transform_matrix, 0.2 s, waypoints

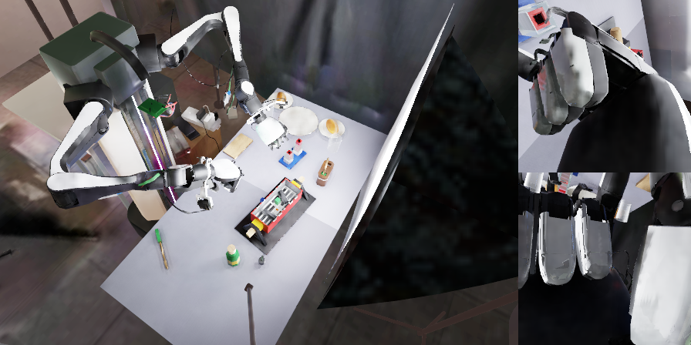R 370 -77 151, -36 21 -91, -53 -85 2, 21, tips 33 93 71, 35 45 76, 22 74 4, 40 70 -7, 51 71 -24. L 416 246 116, -18 13 -98, 85 -48 -22, 19, tips 36 -91 81, 36 -45 82, 20 -70 21, 33 -71 6, 48 -69 -7. Camera 799 -554 1161, -28 49 -83, 87 50 0
right matrix: 0.765 -0.533 -0.360 0.370 -0.491 -0.846 0.209 -0.077 -0.416 0.017 -0.909 0.151; gripper: 0.021; thumb: 0.033 0.093 0.071; index: 0.035 0.045 0.076; middle: 0.022 0.074 0.004; ring: 0.040 0.070 -0.007; little: 0.051 0.071 -0.024
left matrix: 0.494 0.851 -0.180 0.416 0.869 -0.478 0.127 0.246 0.023 -0.219 -0.975 0.116; gripper: 0.019; thumb: 0.036 -0.091 0.081; index: 0.036 -0.045 0.082; middle: 0.020 -0.070 0.021; ring: 0.033 -0.071 0.006; little: 0.048 -0.069 -0.007

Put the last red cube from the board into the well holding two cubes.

right matrix: 0.766 -0.533 -0.360 0.370 -0.491 -0.846 0.208 -0.077 -0.415 0.017 -0.910 0.151; gripper: 0.026; index: 0.035 0.046 0.076
left matrix: 0.429 0.900 -0.081 0.438 0.887 -0.402 0.227 0.239 0.172 -0.169 -0.970 0.121; gripper: 0.000
